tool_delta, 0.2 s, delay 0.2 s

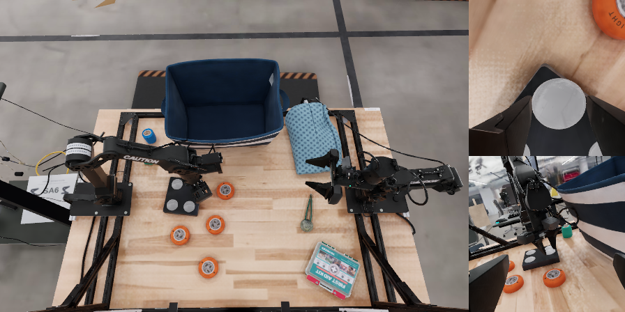R 229 833 327, -99 0 16, 16 24 96, 80. L -146 983 345, 9 99 6, 51 1 -86, 40. Camera 1037, -1 91 42, 100 1 0

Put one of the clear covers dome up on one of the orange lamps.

R500500500500500500500 L572553498496501544490
